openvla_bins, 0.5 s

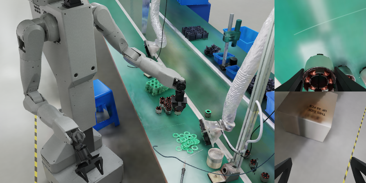R -211 419 1442, 48 86 -20, -71 23 -67, 89. L 279 129 1997, -1 82 57, -100 -5 6, 44. Base. Camera 1317, 0 -83 -56

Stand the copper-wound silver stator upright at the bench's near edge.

128 128 128 128 128 128 252 116 141 113 129 135 133 92 128 128 128
